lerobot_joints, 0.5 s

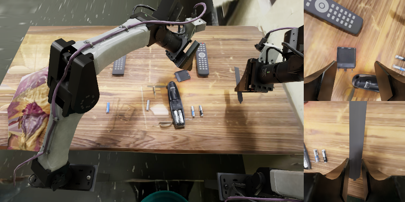R joints -6 86 59 -38 -18 -1, 317 -288 92, 43 27 -86, 5 -96 -28, 21. L joints -36 137 122 -35 30 12, 425 -95 96, 15 -74 -66, -88 -41 25, 68. Camera 8 0 594, 44 5 -90, 6 -100 -2
{"right_j1.pos": -5.7, "right_j2.pos": 85.7, "right_j3.pos": 58.9, "right_j4.pos": -38.2, "right_j5.pos": -18.2, "right_j6.pos": -0.8, "right_grip.pos": 24, "left_j1.pos": -36.1, "left_j2.pos": 136.8, "left_j3.pos": 122.0, "left_j4.pos": -35.4, "left_j5.pos": 30.5, "left_j6.pos": 11.7, "left_grip.pos": 78}

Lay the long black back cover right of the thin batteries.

{"right_j1.pos": -8.0, "right_j2.pos": 83.8, "right_j3.pos": 44.1, "right_j4.pos": -31.2, "right_j5.pos": -3.7, "right_j6.pos": -8.9, "right_grip.pos": 0, "left_j1.pos": -41.0, "left_j2.pos": 142.7, "left_j3.pos": 125.2, "left_j4.pos": -33.8, "left_j5.pos": 17.0, "left_j6.pos": 22.2, "left_grip.pos": 82}
